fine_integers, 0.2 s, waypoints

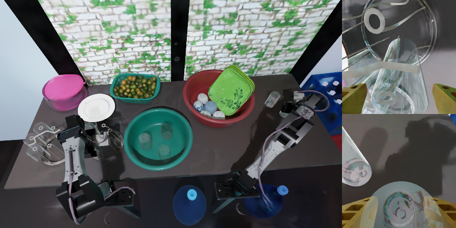R 438 -733 73, 70 -21 -69, -24 -97 5, 52. L 229 394 159, 31 8 -95, -94 -12 -32, 76. Camera -197 4 995, 57 -1 -82, -6 -100 -3
43796,-73301,7348,27472,-3083,11757,5242,22943,39376,15901,-21468,18846,-2692,7607

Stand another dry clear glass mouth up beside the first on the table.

43730,-73226,6572,27608,-3160,11667,1202,22929,39378,15902,-21473,18847,-2689,7572
